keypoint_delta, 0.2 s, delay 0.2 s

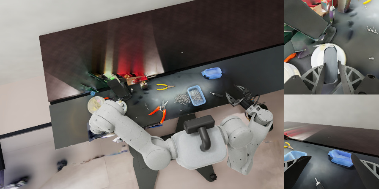R 588 1251 367, -55 26 79, 82 2 57, 82. L -175 1320 242, 29 83 47, 86 0 -52, 24. Camera 1413, 0 97 25, 100 0 0

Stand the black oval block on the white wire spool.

L489498491490502501509502491
